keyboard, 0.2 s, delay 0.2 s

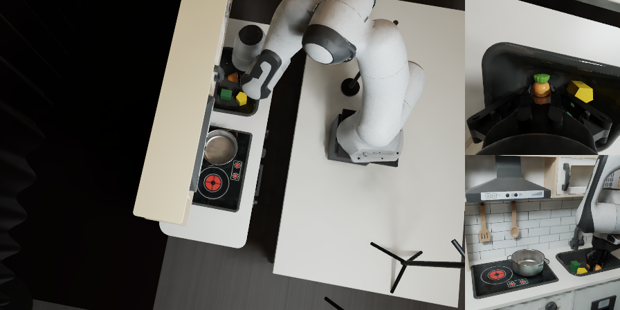R 34 1536 629, -7 100 1, 3 2 -100, 35. Camera 1500, 0 98 22, 100 0 0

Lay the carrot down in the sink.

> d1 r2 z15
